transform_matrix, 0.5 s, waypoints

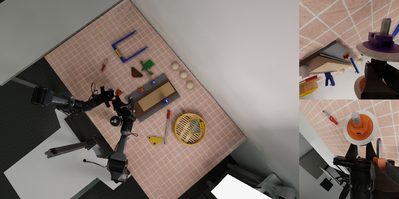R 267 92 184, -13 71 -69, -46 -66 -59, 10. L 295 158 113, 77 -1 -63, 36 82 44, 20. Camera 341 -178 1400, 9 11 -99, 78 -63 0
right matrix: 0.877 -0.461 -0.134 0.267 -0.241 -0.665 0.707 0.092 -0.416 -0.588 -0.694 0.184; gripper: 0.010
left matrix: -0.518 0.362 0.775 0.295 0.568 0.823 -0.005 0.158 -0.639 0.437 -0.633 0.113; gripper: 0.020

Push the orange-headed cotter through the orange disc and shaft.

right matrix: 0.871 -0.466 -0.156 0.265 -0.243 -0.683 0.689 0.089 -0.428 -0.562 -0.708 0.174; gripper: 0.000
left matrix: -0.453 0.439 0.776 0.293 0.707 0.707 0.012 0.143 -0.544 0.554 -0.631 0.100; gripper: 0.000
